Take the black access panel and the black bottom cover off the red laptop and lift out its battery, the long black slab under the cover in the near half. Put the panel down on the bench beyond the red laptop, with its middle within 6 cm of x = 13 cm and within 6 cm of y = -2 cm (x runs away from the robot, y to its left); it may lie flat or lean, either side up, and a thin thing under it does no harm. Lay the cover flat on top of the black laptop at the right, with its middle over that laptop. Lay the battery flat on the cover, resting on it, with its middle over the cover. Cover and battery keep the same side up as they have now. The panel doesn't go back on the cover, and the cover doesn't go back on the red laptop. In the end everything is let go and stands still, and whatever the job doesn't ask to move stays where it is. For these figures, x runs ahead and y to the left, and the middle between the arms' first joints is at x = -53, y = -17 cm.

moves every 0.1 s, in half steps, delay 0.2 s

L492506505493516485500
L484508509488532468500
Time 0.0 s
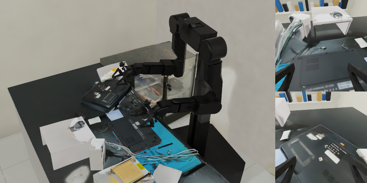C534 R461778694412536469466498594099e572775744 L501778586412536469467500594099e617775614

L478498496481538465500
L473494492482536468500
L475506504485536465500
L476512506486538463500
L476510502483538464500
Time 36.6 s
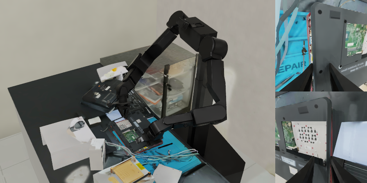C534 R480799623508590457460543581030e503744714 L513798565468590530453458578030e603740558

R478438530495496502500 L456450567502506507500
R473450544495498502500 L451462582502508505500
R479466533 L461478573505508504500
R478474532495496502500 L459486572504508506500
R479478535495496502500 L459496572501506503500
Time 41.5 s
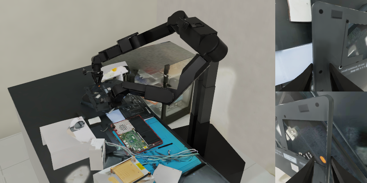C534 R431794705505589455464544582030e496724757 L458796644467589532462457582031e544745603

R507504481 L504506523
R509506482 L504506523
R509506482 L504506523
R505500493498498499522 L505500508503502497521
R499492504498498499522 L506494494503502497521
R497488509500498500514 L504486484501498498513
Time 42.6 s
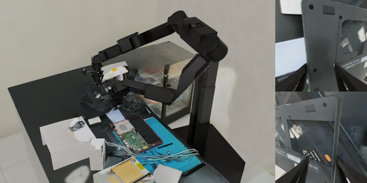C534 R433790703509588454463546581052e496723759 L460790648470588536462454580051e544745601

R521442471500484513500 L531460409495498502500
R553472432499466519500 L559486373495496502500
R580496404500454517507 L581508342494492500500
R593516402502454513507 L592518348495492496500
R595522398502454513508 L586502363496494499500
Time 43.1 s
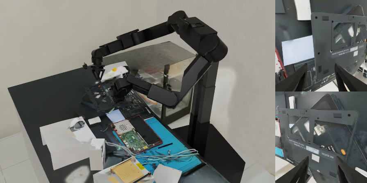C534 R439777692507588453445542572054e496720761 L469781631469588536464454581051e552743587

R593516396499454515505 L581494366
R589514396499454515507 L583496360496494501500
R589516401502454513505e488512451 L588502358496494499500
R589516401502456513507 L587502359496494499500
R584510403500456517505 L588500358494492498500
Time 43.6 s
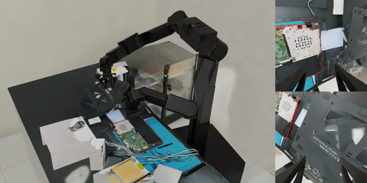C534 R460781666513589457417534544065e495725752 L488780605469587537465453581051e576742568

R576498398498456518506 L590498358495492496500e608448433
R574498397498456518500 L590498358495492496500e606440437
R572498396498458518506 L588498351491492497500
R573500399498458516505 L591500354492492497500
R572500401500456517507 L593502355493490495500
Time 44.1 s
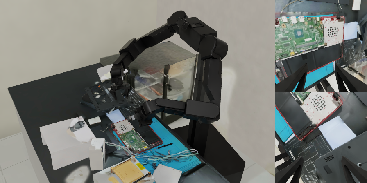C534 R481783641517591462403521508074e493728734 L507779579469587538467452581051e599734554

R566504401499458519505 L596504348494488494500
R559508402501462520507 L595500345494488494500
R558512406502464518500 L595500345492488493500
R553520408502464518506e523494389 L566500390492488493500
R544530414502464518500e530492388 L535500434494488494500
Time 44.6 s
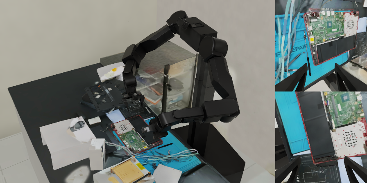C534 R503783614519592466406507467084e494728709 L526778554468587538469452582051e616723548

R522552444504484508500 L513498471497494497500
R496570475507502505500 L511498476497494497500e503474491
R475582499507508505500 L510496478e502472490
R480592508508508503500 L516496474493498495500
R497566509507506498500 L510490474494496498500
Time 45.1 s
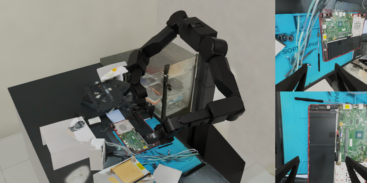C534 R510792599517593467413498451087e500727689 L529779549469588537464453581051e619719547

R500536511507504498500 L503494486
R490516511 L498496493
R488512510 L502498494
R488512509 L502500494
R488512509 L503502497
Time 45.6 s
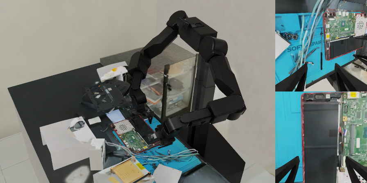C534 R511798599517593468413500452087e502729687 L530778546469588534463455581051e620717546

R491510507
R495508507
R496506505
R498504506
R499504504
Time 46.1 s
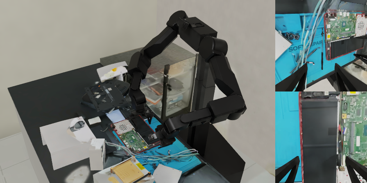C534 R510800600517594469412500453087e502729687 L530778545469589534463455581051e620716546

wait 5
R504508495
R508512490
R508516490
R512508485
R509508488
R505510493
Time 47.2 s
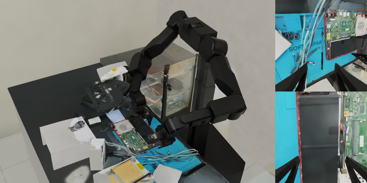C534 R511802599516594470412500453087e503730685 L530778545469589534463455581051e620716546

R503514497
R506512496
R506506494
R505500493
R505498493
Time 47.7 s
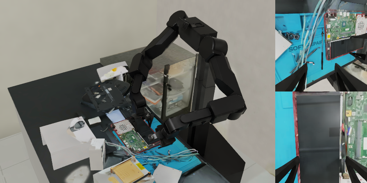C534 R511805599516594470411500453087e504730684 L530778545469589534463455581051e620716546

R505496493
R505496493
R505496493
R505496493
R501498496
hold
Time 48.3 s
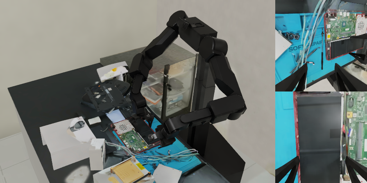C534 R511805598517594470412500453087e504730683 L530778545469589534463455581051e620716546

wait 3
R502502501
R503504503
R505508504
R505512504
R505514504
R501516503
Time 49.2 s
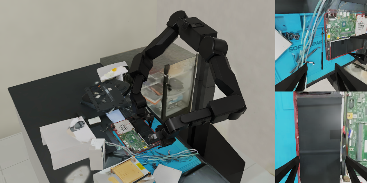C534 R512806598516594469412500453087e505730683 L530778545469589534463455581051e620716546

R502512501
R504508501
R505504504
R506504502
R506504502
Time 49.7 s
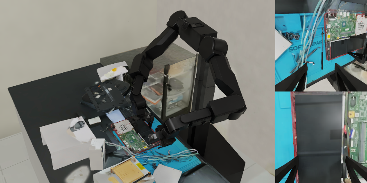C534 R511807598516594469412500453087e505731683 L530778545469589534463455581051e620716546

R506502502
R504504501
R506504502
R504502501
R504502501
R504502501
R503502503
R504502501
R501504503
R501504503500502500480
R504502501500502500480
R497498501500500500489
R498496499500500500492
R496498499500500500492
R496498499499500502492
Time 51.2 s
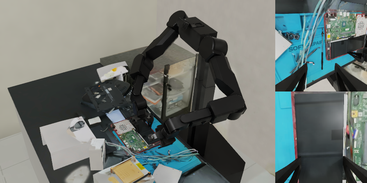C534 R512808598516594470411500453076e506731683 L530778545469589534463455581051e620716546

R492486497
R491474497
R489442496
R489414496
R486390486493498502490
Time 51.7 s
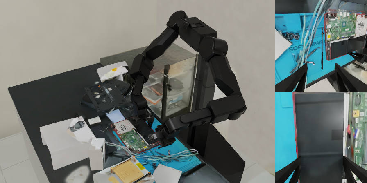C534 R513807600516595473411502454076e505731684 L530778545469589534463455581051e620716546

R482380479490498503490
R480414480490500505490
R481454487492500504490
R485480495
R482482496
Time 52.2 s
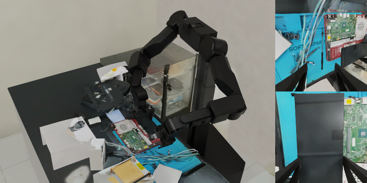C534 R513791599518594471412502453076e501728687 L530778545469589534463455581051e620716546

R483482494
R483482494
R482482496
R487484495
R494492498
hold
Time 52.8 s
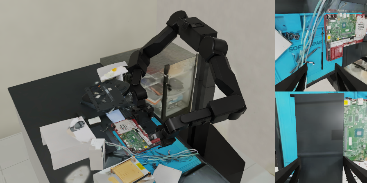C534 R511789598516594470412500453076e500727688 L530778545469589534463455581051e620716546

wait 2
R482498521
R462498546
R441500564501504503490
R455500543
R467496537
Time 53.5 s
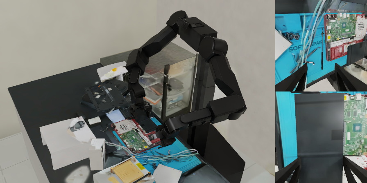C534 R505790606516594471411501454076e497726693 L530778545469589534463455581051e620716546

R471492538498498499490
R454492556
R453500547
R460498541500504500490
R467496539
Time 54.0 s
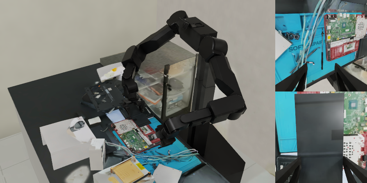C534 R495789618515595471411500455076e493725705 L530778545469589534463455581051e620716546

R453494553
R453498547501506503490
R457498542e495500538
R465496543
R457500553
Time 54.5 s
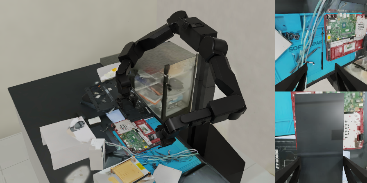C534 R487788627516594470410501456076e490723715 L530778545469589534463455581051e620716546

R460510551
R455506547501506503490
R451500546
R440500559
R445504552505508504490
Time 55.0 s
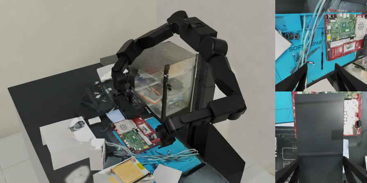C534 R481787637517593468411501454076e489721722 L530778545469589534463455581051e620716546

R445504550504508501490
R452502551
R434502563504508501490
R442504555505510504490
R447506553503508503490e500496523
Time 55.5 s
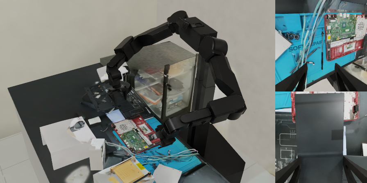C534 R471787649517593468411501455076e487718729 L530778545469589534463455581051e620716546

R454504551
R443506564503508499490
R451510559506510500490
R448502556504510501490
R449500554
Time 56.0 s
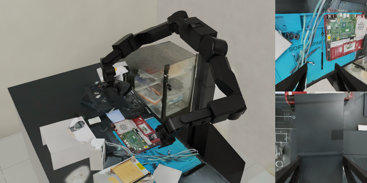C534 R461787661516594469410501457076e487715734 L530778545469589534463455581051e620716546

R441502562504506501490
R446502555504510501490
R460508545502508501490
R469516538
R470516536504506499490
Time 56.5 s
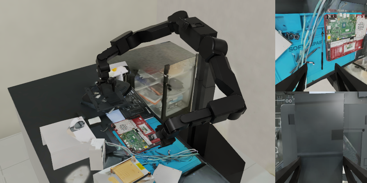C534 R452787670515593468409500458076e486712736 L530778545469589534463455581051e620716546

R473514533504506499490
R479510522
R490516516
R494520511
R496522505
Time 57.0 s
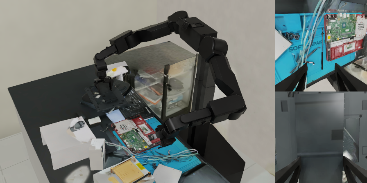C534 R448789675515593467408500460076e485711735 L530778545469589534463455581051e620716546

R499524504
R502526501
R503522499e496496482
R504520501e497494484
R501510503
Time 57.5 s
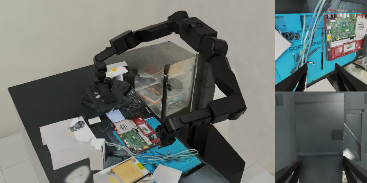C534 R447792676514593467408500460076e485711734 L530778545469589534463455581051e620716546

R497506501
R496504499
R496504499
R498504499
hold
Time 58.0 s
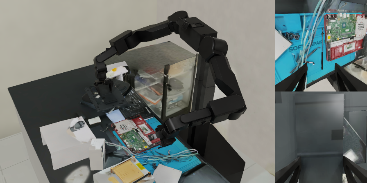C534 R447793676515594468408501460076e485710733 L530778545469589534463455581051e620716546

hold
hold
R502502501502500501519
R503502499502500501519
R503502499500500500515
R505502498
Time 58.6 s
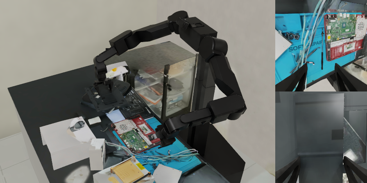C534 R447793676514594469408501461092e485710733 L530778545469589534463455581051e620716546

R504502499
R504502501
R504504501
R499480502
R498456499
R498436499
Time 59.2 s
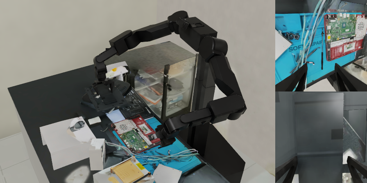C534 R447793676514594470408502461094e485709734 L530778545469589534463455581051e620716546

R489420507
R498420523
R516428533
R531440550
R540446555
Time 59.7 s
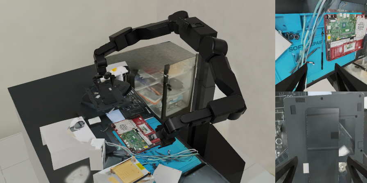C534 R450778677515594469408502461094e485706742 L530778545469589534463455581051e620716546

R526464535
R512484515501494503500
R500494500
R499494497
R499494497
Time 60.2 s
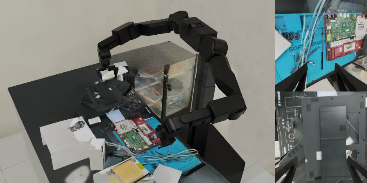C534 R454771684515594468408502462094e488703754 L530778545469589534463455581051e620716546

R499494497
R499496496
hold
hold
hold
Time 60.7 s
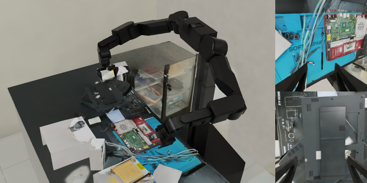C534 R454771684514594468408501461094e488702754 L530778545469589534463455581051e620716546

hold
hold
hold
hold
hold
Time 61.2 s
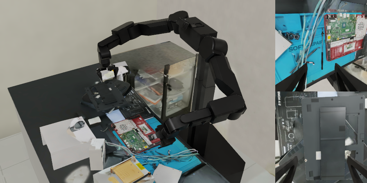C534 R454771684514594468408501461094e488702754 L530778545469589534463455581051e620716546

hold
hold
hold
hold
hold
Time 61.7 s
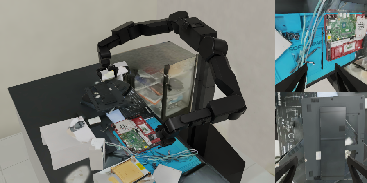C534 R454771684514594468408501461094e488702754 L530778545469589534463455581051e620716546

hold
hold
hold
hold
hold
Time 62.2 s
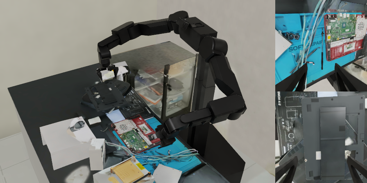C534 R454771684514594468408501461094e488702754 L530778545469589534463455581051e620716546

done
